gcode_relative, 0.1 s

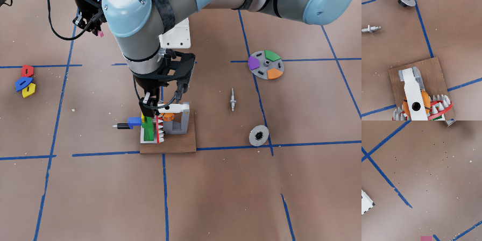R 257 -211 242, -11 -13 -99, 78 -63 -1, 14. L 535 -14 251, -2 14 -99, 95 -30 -6, 88. Camera 863 -5 804, -43 7 -90, 7 100 4

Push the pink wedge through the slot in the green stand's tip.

T1 G91 G1 X0.0 Y0.0 Z0.0 A0.0 B0.0 C0.0 S0.2
T2 G91 G1 X2.8 Y-2.4 Z-3.3 A-2.3 B0.6 C-5.2 S87.4
